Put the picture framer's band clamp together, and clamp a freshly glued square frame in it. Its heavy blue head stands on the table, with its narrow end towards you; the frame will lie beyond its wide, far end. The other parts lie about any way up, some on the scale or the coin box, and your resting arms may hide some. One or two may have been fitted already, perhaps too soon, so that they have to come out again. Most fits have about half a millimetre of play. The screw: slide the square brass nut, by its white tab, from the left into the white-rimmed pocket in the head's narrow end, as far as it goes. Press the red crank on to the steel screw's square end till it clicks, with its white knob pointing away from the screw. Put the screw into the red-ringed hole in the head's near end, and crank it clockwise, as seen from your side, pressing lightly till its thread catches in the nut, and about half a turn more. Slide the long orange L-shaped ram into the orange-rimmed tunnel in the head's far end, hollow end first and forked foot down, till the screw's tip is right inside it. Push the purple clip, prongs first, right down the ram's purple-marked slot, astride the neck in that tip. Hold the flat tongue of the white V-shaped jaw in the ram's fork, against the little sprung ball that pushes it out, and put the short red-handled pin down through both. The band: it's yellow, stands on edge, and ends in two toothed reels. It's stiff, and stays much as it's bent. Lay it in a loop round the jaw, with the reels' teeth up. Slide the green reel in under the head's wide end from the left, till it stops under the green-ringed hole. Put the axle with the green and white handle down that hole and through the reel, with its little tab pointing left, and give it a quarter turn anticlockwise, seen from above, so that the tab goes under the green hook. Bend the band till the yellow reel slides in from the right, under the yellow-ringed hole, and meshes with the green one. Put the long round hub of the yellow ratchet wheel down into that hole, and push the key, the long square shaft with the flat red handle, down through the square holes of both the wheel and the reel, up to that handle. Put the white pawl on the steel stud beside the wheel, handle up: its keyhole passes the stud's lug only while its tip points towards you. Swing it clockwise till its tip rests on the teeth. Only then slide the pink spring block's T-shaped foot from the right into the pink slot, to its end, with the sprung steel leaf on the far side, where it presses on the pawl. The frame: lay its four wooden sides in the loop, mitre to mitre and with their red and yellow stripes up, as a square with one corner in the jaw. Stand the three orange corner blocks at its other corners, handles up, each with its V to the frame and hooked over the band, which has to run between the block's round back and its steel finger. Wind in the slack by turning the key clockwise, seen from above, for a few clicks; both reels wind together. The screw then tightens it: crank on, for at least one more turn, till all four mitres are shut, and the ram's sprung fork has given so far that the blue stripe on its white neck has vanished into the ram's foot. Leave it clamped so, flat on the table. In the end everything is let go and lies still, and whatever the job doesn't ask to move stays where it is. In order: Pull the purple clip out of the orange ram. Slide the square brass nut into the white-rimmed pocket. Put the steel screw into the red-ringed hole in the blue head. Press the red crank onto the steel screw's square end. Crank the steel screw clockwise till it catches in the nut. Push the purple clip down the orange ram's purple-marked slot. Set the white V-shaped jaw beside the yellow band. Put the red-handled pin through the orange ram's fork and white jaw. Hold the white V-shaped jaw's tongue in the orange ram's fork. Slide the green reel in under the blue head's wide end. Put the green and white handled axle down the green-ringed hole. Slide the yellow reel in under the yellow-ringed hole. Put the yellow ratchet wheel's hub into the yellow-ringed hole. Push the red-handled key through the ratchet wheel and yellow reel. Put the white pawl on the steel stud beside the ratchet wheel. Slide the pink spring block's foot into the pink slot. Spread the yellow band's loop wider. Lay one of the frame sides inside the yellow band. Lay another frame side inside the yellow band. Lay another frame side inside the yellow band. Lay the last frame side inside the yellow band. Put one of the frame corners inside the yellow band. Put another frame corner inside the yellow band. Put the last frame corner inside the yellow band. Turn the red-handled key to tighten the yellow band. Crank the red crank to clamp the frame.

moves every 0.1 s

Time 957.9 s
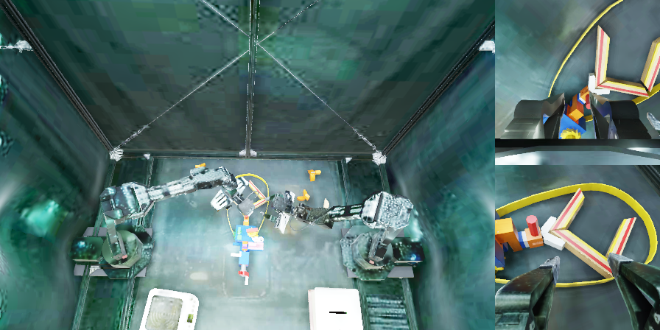C564 R524793350423552537534484593046 L493781346512598487573501568027

R493495510502499493500 L489480481500497502500
R493495510502498493495 L486482482500496502500
R492495510503497491495 L482480480500494503500
R491495511503496489500 L479474476500493502500
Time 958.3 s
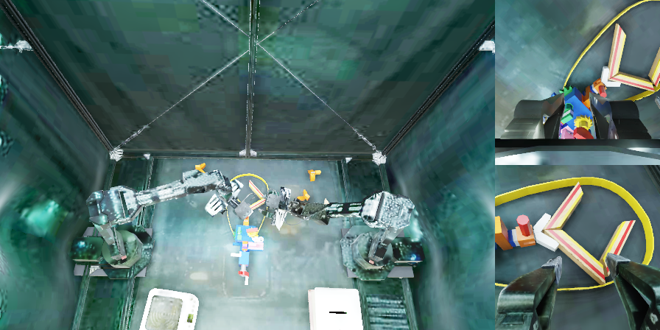C564 R521794353429561535527478594042 L488772338511599488568502573027

R493495508502498493500 L485483481500496502500
R494495507501498493500 L483485482500496502500
R494497508501496491500 L479484481500494503500
R493498508501495489500 L475478478500493503500
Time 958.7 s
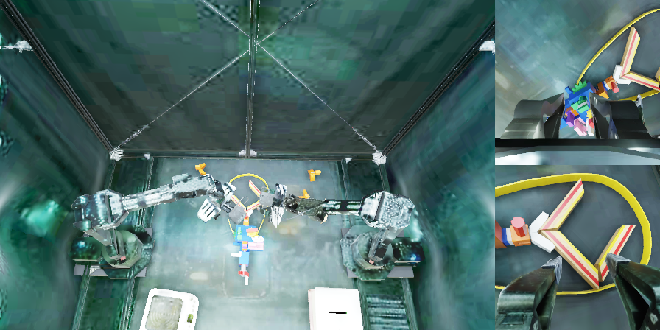C564 R519794355435569533520474594042 L482764332510599489562502578027

R495499507501497492500 L482487483500496503500
R495500506500497492500 L480488484501495502500
R495501505499496491500 L476487483501493503500
R495500507500495489500 L472483479500492503500
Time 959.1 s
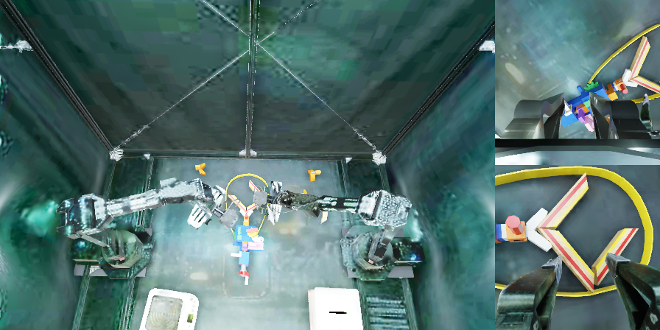C564 R518795356441575530513473595042 L475758327510599491557502582027

R496500505500496492500 L480490485500495502500
R496499505500495493494 L478491486500495502500
R495500504499494492494 L473491484501493503500
R496501504498493490500 L468488481501492503500
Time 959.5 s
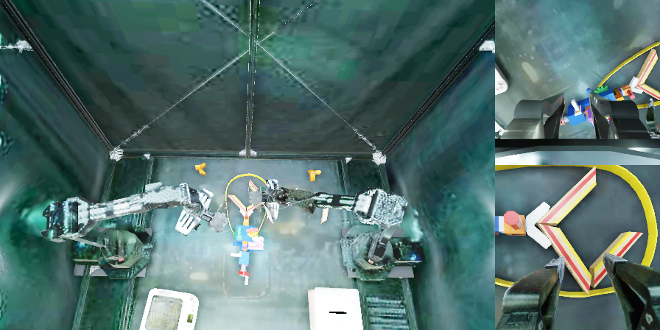C564 R517796357448581525502472596037 L467752321509599492550502587027

R497499504499496493500 L478494487501495503500
R496499503498495494500 L477495489500494503500
R496499503498493492500 L472494488500492504500
R496500503497492491500 L466492485501491504500
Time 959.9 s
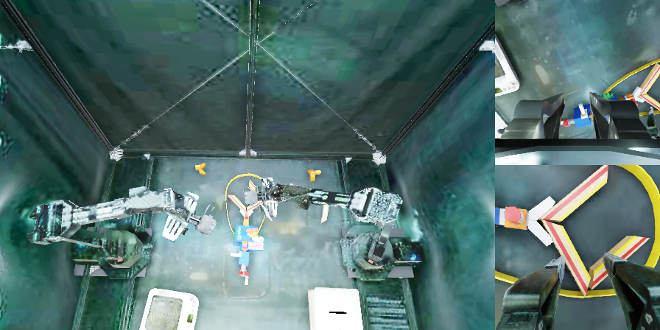C564 R516797357455587520492474596036 L458747316509599494542502591027

R497499503498495494500 L476497489501495503500
R497499501498495495500 L475499491501494503500
R496499500497493494500 L470499491501491503500
R496499500496491492500 L464497489501490503500
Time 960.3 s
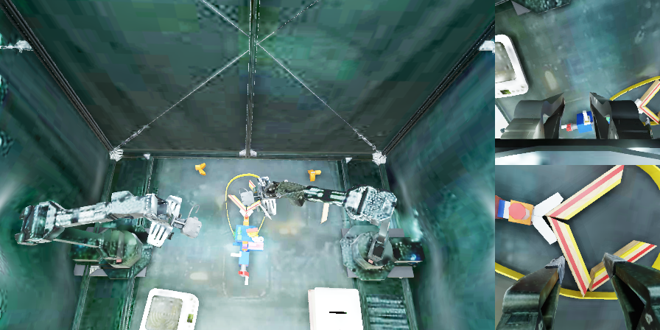C564 R516798357462591513481478596036 L447744312510599496533501594027

R497498501497494495500 L476500492501494503500
R497497501497494495500 L475502494501493503500
R497498501497492495500 L472504495501491504500
R497498500497492495500 L470503495501491504500
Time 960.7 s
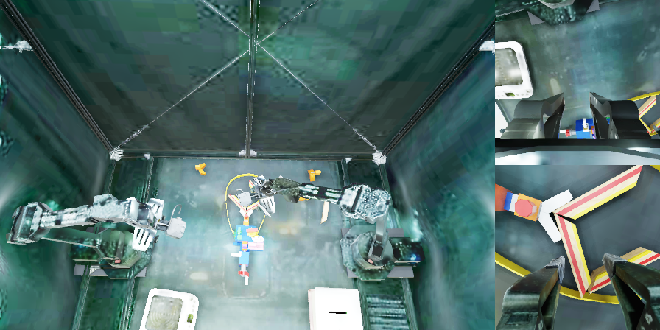C564 R515800356470595505469485594036 L435741309511599498522500598027

R497497501497494496500 L475503496501493504500
R498497501497494496500 L480504498501494504500
R498497500497494497500 L484505499501495503500
R498496500497495497500 L488507500501495504500
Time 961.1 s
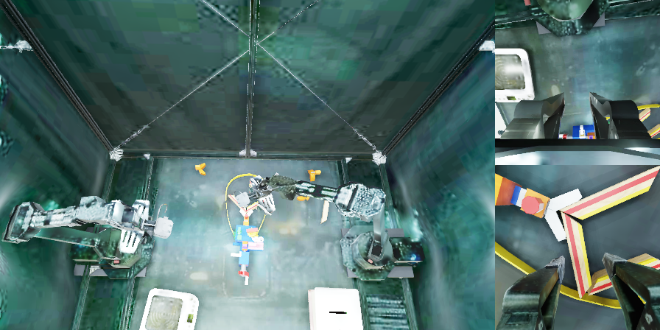C564 R515800356475597500461490592036 L427740308511599499514499599027

R498495500497495498500 L491507500501496504500
R498496501497496499500 L493507500501497504500
R498496501498497499500 L495506500501498504500
R498495501498497499500 L495506500501497504500
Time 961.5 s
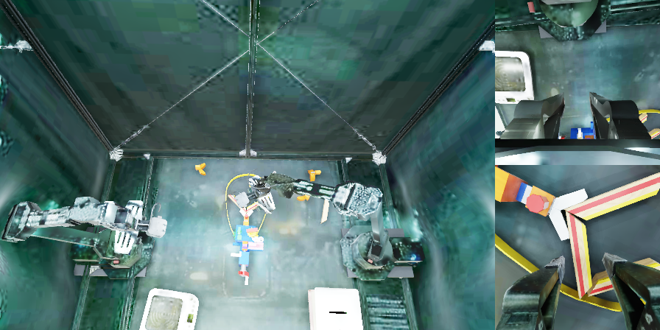C564 R515801355478597496456494590036 L423740308512599499511499599027

R498495500499497500500 L497506500501497504500
R498494499497494498500 L500506500501499504500
R498493498495492497500 L502506501501500504500
R499493499496494498500 L503506501501499504500
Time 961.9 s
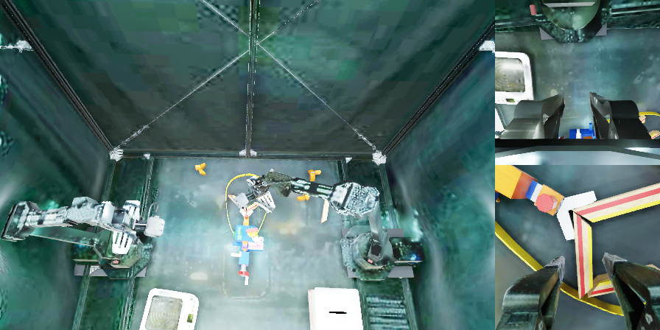C564 R515800354482598491450498587036 L422740308512599500510499600027

R498494501498497500500 L503506501501499504500
R498494502 L503506500501500504500
R498494502 L504506500501500504500
R497494501 L504506500501500504500
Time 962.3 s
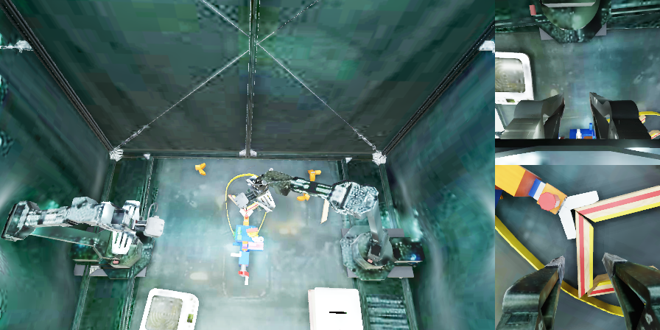C564 R515800354483598490448500586036 L422740308512599500510499599027

R498495501 L504506501501499504500
R498495501 L504506501501499504500
R498495501 L504506501501499504500
R498495501 L504506501501499504500
R498495501 L504506501501499504500
R498495501 L504506500501500504500
R498495502 L504506500501500504500
R498495502 L504506500501499504500
R498495502 L504506500500499504500
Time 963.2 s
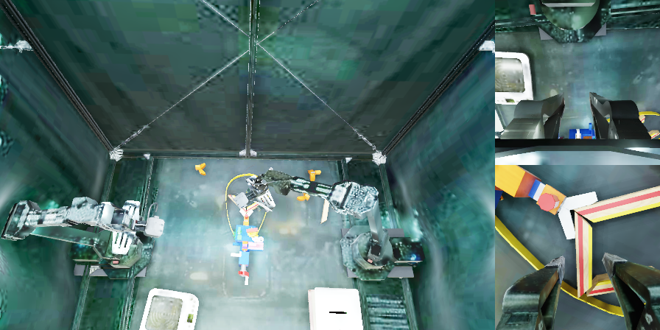C564 R515800354482598489448500586036 L422740308512599500510499600027

R499496501 L504506501501500504500
R499497501 L504506501501499504500
R499497501 L504506501501499504500
R499497501 L504506501501500504500
R499497501 L504506501501500504500
R499497501 L504506501501500504500
R499497501 L504506501501500504500
R499497501 L504506501501499504500
R499497500 L504506501501499504500
R499497500 L504506501501500504500
R499497500 L504506500500500504500
R499497500 L504506500500499504500
R499497500 L504506501501499504500
R500498500 L504506501501499504500
R500498500 L504506501501500504500
R499497500 L504506501501500504500
R499502500 L504506501501499504500
R500508500 L504506501501499504500
R500507500 L504506501501500504500
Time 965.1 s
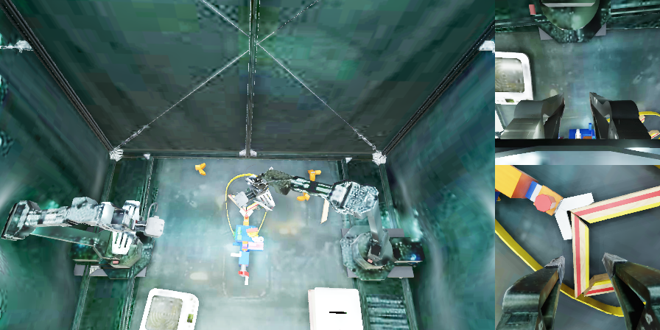C564 R514800355481598490448499586036 L422740308512599500510498600027

R502511499 L504506500500500504500
R503514498 L504506500500499504500
R504516498 L504506501501499504500
R505516498 L504506501501499504500
